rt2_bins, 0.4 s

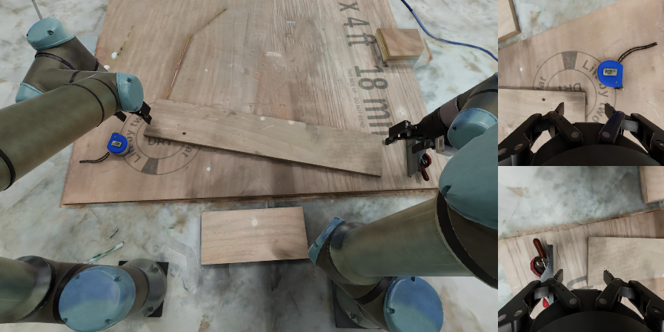R 414 -445 72, 3 18 -98, 16 97 19, 88. L 481 367 72, -3 -18 -98, 15 97 -19, 87. Camera 73 12 750, 36 0 -93, 2 -100 1

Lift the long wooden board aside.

0 125 162 127 148 124 128 0 154 100 127 109 131 128 0
